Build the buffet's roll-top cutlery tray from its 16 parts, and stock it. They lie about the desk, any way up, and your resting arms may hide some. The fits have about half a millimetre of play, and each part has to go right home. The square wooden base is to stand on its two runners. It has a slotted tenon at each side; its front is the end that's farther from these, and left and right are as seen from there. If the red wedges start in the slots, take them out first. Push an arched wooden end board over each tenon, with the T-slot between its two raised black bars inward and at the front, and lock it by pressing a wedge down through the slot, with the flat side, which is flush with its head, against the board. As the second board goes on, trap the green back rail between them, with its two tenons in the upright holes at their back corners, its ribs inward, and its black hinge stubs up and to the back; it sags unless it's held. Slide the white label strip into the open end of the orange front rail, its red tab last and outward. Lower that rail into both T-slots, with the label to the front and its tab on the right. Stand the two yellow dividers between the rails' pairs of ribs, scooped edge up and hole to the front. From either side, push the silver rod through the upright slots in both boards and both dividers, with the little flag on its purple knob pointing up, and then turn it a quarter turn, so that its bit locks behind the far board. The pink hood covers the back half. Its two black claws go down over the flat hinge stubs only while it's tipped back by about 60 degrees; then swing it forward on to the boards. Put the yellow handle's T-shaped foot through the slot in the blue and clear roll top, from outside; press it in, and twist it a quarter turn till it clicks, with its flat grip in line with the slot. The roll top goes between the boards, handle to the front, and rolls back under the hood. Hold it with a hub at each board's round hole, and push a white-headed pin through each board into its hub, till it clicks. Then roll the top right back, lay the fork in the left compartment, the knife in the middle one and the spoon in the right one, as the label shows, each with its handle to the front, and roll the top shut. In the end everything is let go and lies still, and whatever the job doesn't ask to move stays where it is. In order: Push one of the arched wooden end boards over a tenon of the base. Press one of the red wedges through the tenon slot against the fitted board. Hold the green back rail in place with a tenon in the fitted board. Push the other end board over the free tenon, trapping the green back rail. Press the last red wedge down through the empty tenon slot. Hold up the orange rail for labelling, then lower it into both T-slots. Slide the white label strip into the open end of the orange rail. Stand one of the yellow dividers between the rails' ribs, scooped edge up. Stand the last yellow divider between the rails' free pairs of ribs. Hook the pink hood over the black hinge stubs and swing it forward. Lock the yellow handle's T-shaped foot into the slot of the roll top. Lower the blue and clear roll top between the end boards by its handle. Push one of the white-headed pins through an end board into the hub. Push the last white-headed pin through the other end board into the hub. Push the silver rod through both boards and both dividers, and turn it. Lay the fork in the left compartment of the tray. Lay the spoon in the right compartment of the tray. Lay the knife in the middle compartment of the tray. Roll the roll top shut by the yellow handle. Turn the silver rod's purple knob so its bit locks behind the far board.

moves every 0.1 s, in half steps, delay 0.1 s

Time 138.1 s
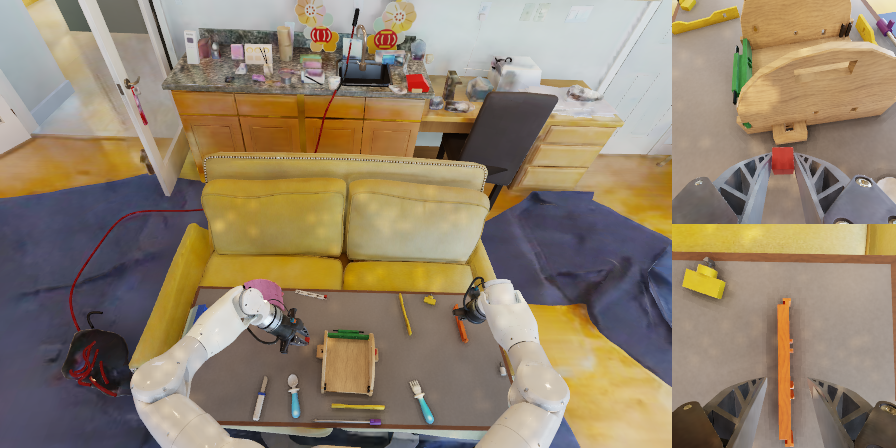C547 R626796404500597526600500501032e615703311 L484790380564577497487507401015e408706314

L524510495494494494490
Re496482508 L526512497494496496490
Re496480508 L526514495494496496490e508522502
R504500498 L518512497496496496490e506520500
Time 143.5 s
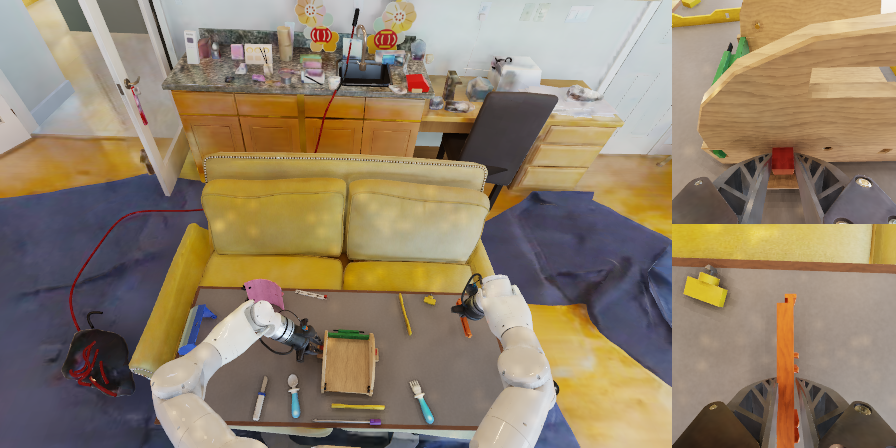C547 R626797407499597526600500502012e609696318 L496802378571570497495501400015e413715316

R504500498 L498510498
L498510498
L498510498
L498510498
L498510498
L498510498
L498510498
L498510498
L498510498
L498510498
L498510498
L500506498
L500500500
L500502500500500500514
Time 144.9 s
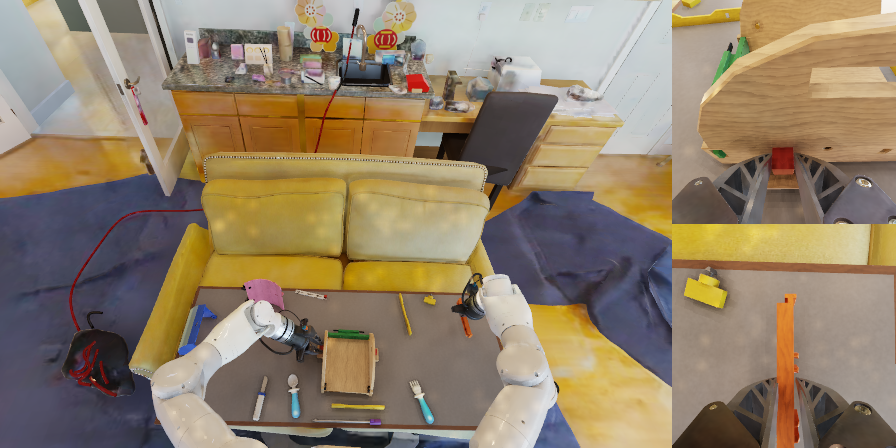C547 R626796407499597525600500502012e608695319 L496802378571570497495500400015e413716317

L500502500500500500514
L500502500500500500511
hold
hold
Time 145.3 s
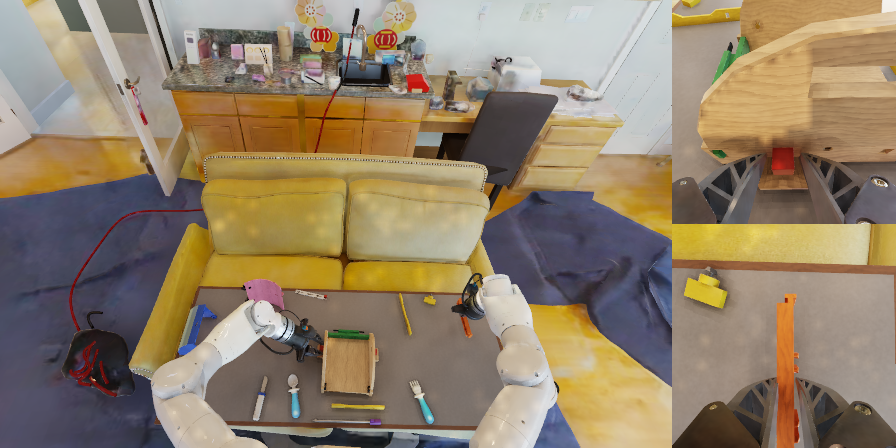C547 R626796407499597525600500502012e608695319 L496802378571570497495500400027e413715316

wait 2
L490492500
L482484501
L464464504
L454450504
L480452507511508512500
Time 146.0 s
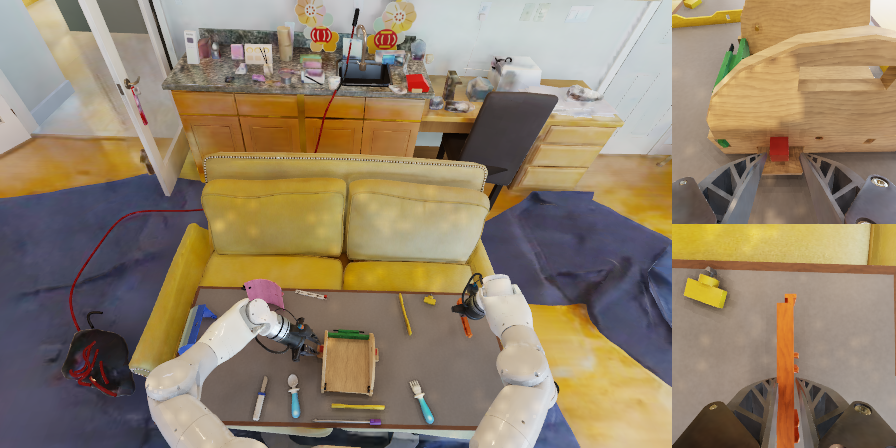C547 R626796407499597525600500502012e608695319 L491798378571570496495500400027e411713315

L514462503519516521500
L518462499521522523500
L494466500521522525500
L482472511521522525500
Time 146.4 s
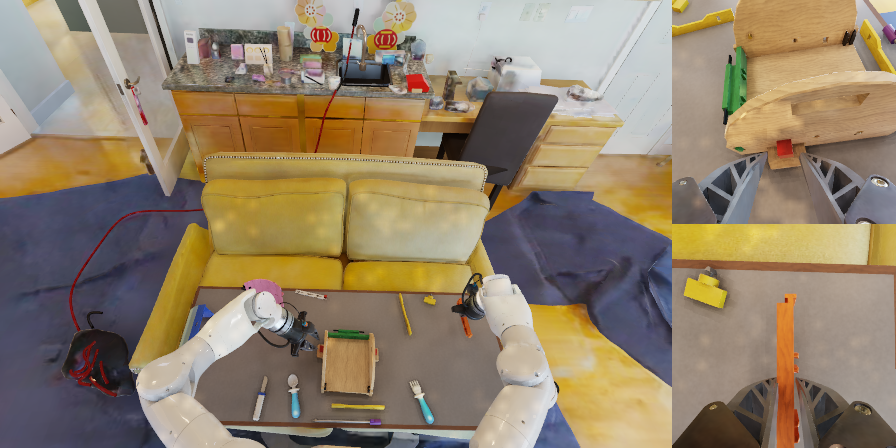C547 R626796407499597525600500502012e608695319 L491791378559580498483510402027e410707315

L485476517521522523500
L487484523521522523500
L489486527523524523500
L489490531523524521500
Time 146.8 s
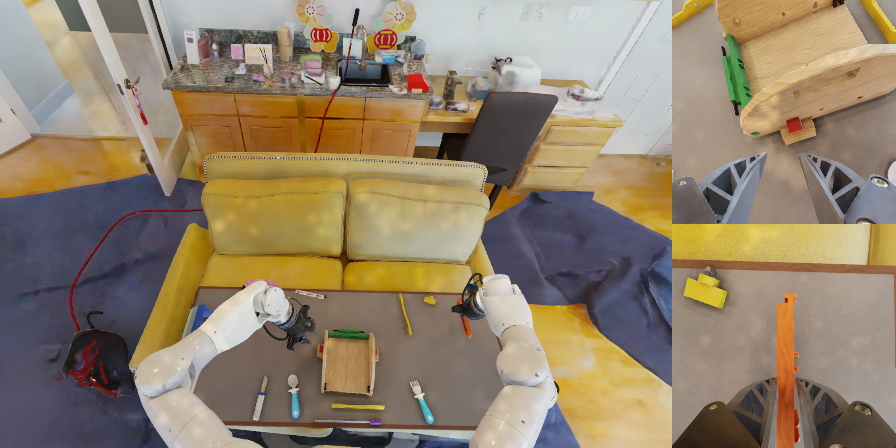C547 R626796407499597525600500502012e608695319 L487788383544590503465520408027e410703318

L489492531523524521500
L489494533523524521500
L494494534523524521500
L494494536523524521500e515500515
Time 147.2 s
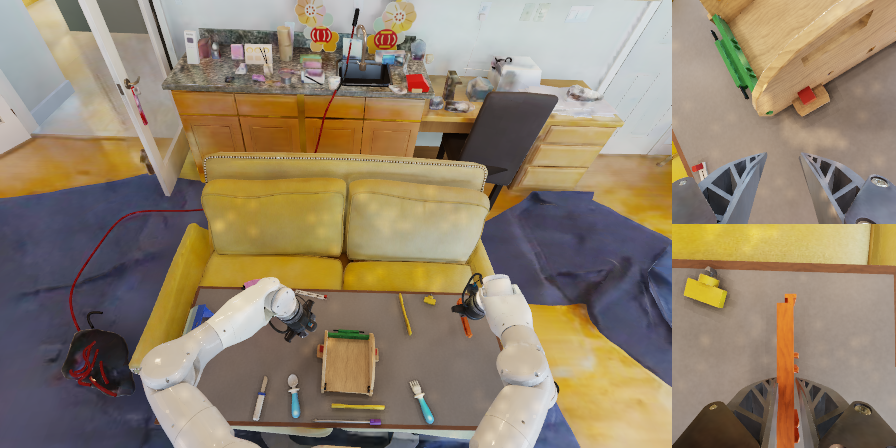C547 R626796407499597525600500502012e608695319 L484787390531594512447528420027e413700321

L498496536523526519500e515502513
L502496538521526517500
L500498540523526519500
L500498542523524519500
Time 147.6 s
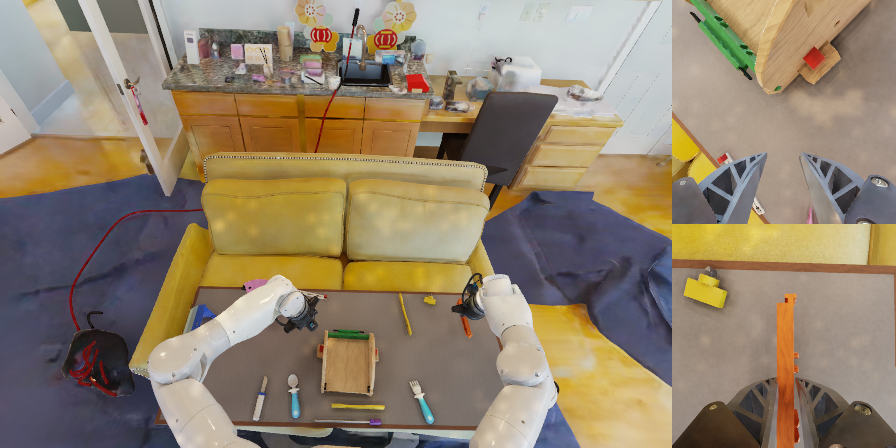C547 R626796407499597525600500502012e608695319 L483786398521595523429531436027e416700324

L502500538523524519500
L506500540523526517500
L506502540523528517500
L508502540523526517500
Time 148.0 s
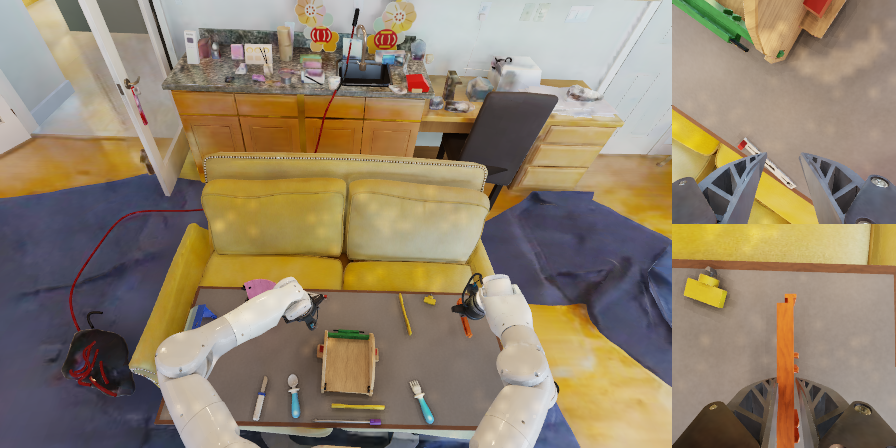C547 R626796407499597525600500502012e608695319 L483786406514592536415530456027e419699326

L508504538521526517500
L512506538521526517500
L514508537523526517500
L517514531521528517500
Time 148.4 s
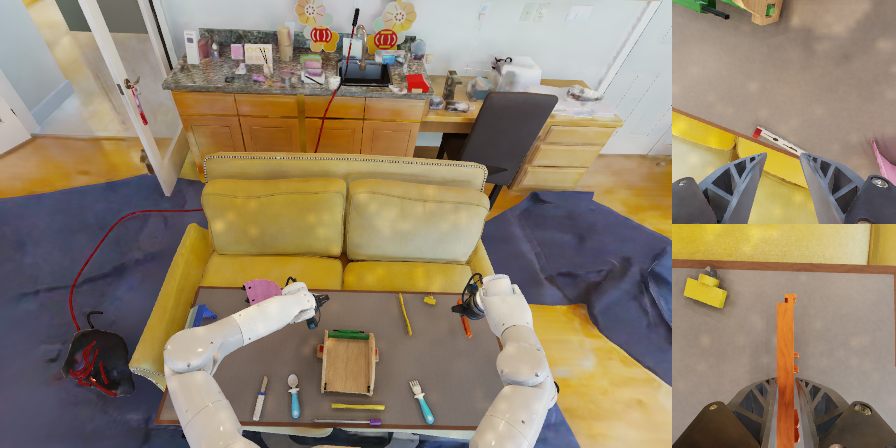C547 R626796407499597525600500502012e608695319 L486787415511587548406524478027e422699328

L517520527521528517500
L517526521521528517500e512520505
L517530515521526517500
L521532511519526515500
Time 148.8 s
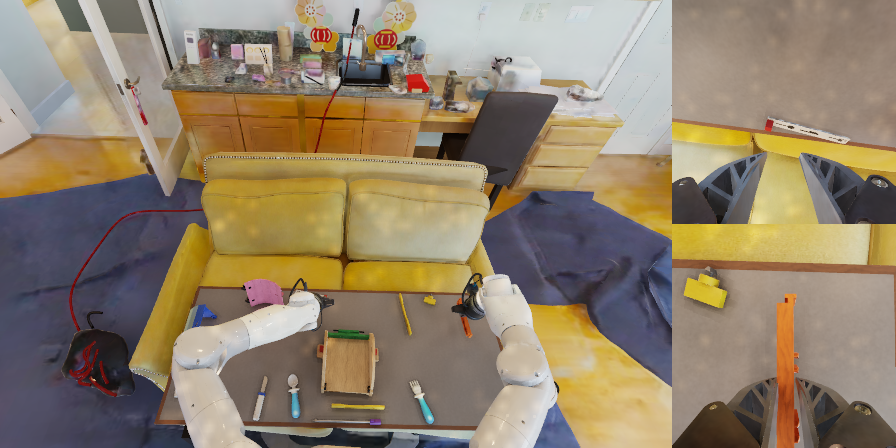C547 R626796407499597525600500502012e608695319 L489791421512579560401514501027e425701330

L522530509519526515500
L512520505512516509500
L508518506504508506500
L505514514504506504500
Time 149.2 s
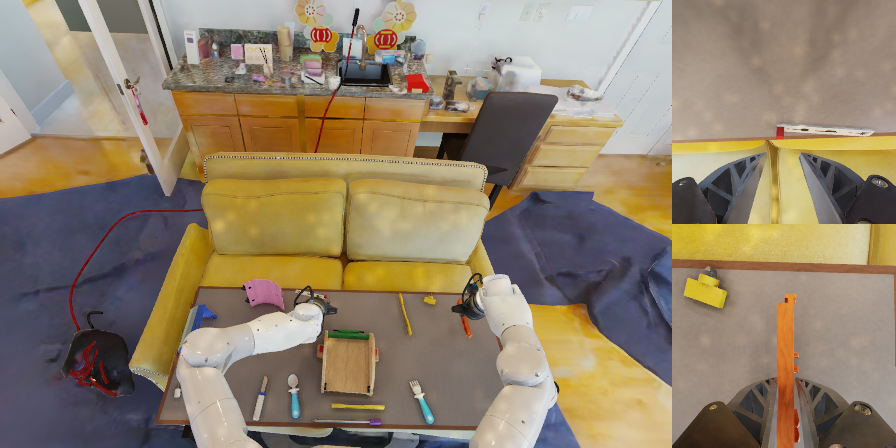C547 R626796407499597525600500502012e608695319 L493796422515574566401505516027e427704331

L507514512504506504500
L502514508504504504500
L504512508504504502500
L504512508502504502500
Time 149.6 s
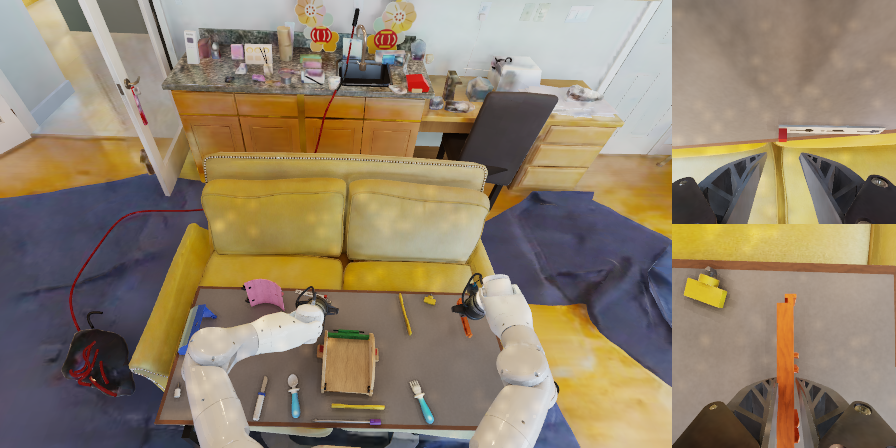C547 R626796407499597525600500502012e608695319 L495798424515572568402502520027e430705332

L502510510502504502500
L504508508
L500506504
hold
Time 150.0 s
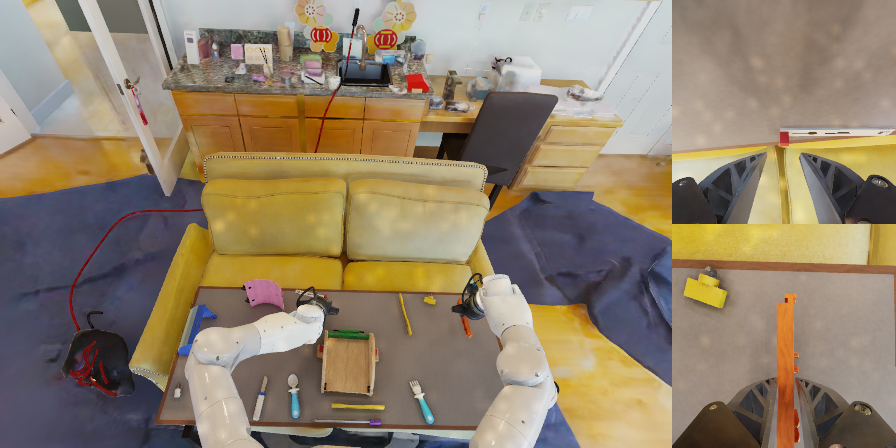C547 R626796407499597525600500502012e608695319 L495800426516572568403501522027e431706333

hold
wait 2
L501508512502502502500
L503516526
L501522532
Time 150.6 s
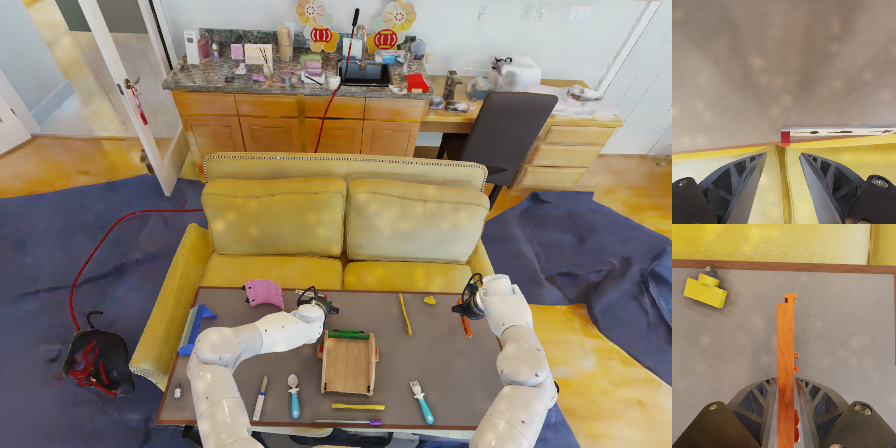C547 R626796407499597525600500502012e608695319 L496801428517571568403500523027e433707333

L501520532
L501522530
L503526530
L503520522
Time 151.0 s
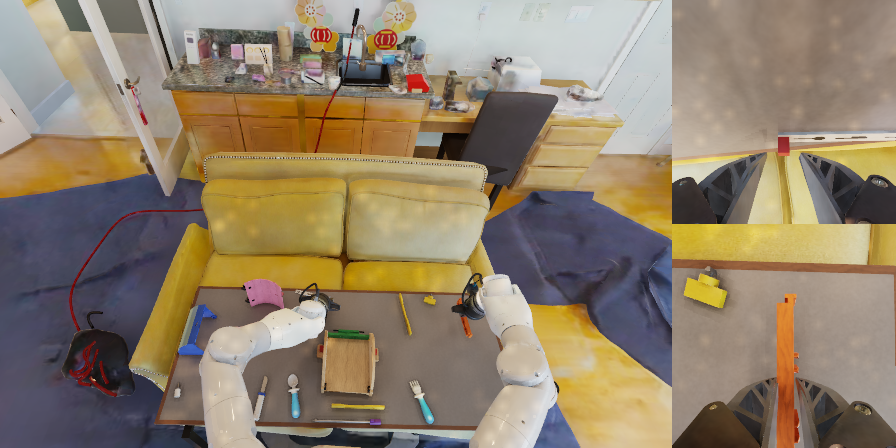C547 R626796407499597525600500502012e608695319 L497806434517571568403500524027e439710335

L501514516
L500508510
L500504506
L500500502500500498473
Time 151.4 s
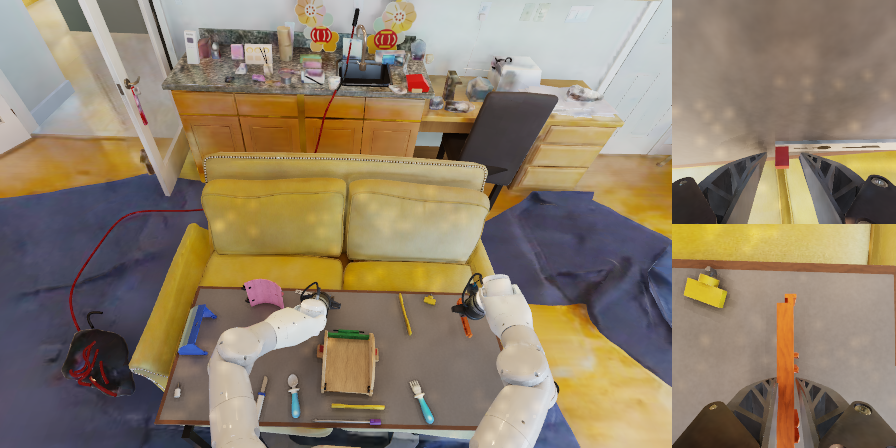C547 R626796407499597525600500502012e608695319 L497809437516571568403500523027e442713335

L500500500500500498473
L498500500500500500486
L496500502500500500492
L498500500500500500492
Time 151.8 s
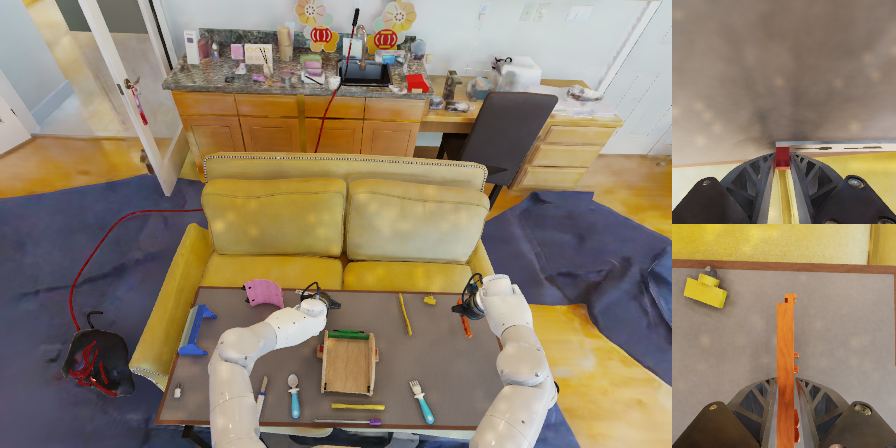C547 R626796407499597525600500502012e608695319 L498809437517571568403501524009e443713335

L496500500500500500492
L498482500
L498462498
L498438502
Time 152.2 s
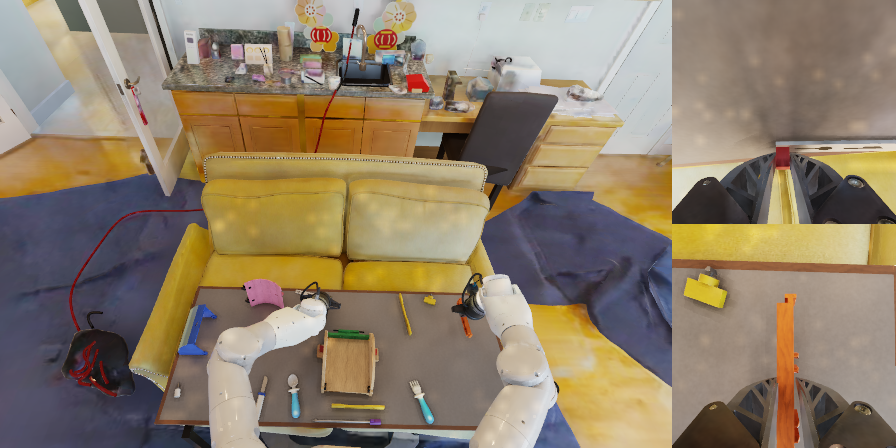C547 R626796407499597525600500502012e608695319 L497807436517571568403500524009e441712335

L500430502
L502454502
L502482502
hold
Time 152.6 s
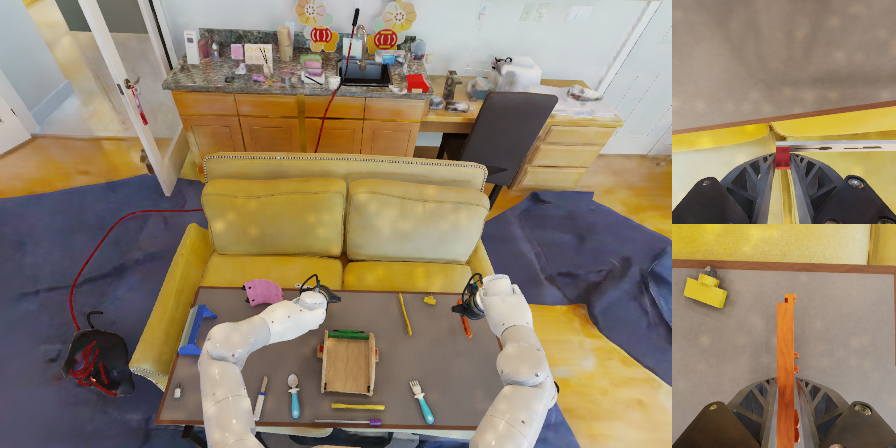C547 R626796407499597525600500502012e608695319 L498797437517571568403500524009e438706335

hold
hold
hold
hold
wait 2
